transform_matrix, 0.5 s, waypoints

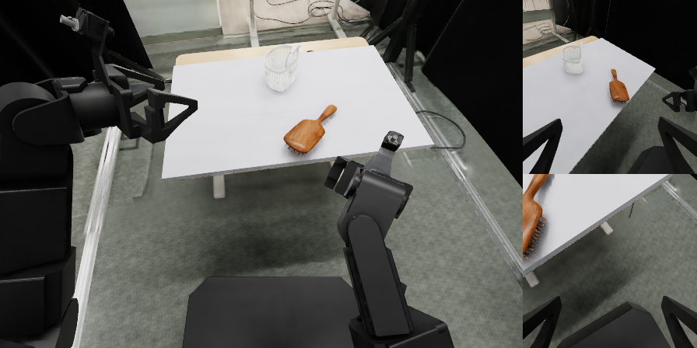R 447 -188 115, 52 -29 -80, -49 -87 0, 99. L 507 172 313, 61 -69 -40, -68 -71 19, 99. Base. Camera 217 25 572, 49 2 -87, 0 -100 -2
right matrix: 0.701 -0.489 0.519 0.447 -0.391 -0.872 -0.294 -0.188 0.596 0.003 -0.803 0.115; gripper: 0.099
left matrix: 0.415 -0.676 0.609 0.507 -0.149 -0.711 -0.687 0.172 0.898 0.195 -0.396 0.313; gripper: 0.099
base: 0.000 0.000 0.000

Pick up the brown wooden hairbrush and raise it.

right matrix: 0.700 -0.491 0.519 0.447 -0.393 -0.871 -0.294 -0.188 0.597 0.002 -0.802 0.115
left matrix: 0.416 -0.675 0.609 0.507 -0.148 -0.711 -0.687 0.172 0.897 0.195 -0.396 0.313
base: 0.021 0.011 -0.013
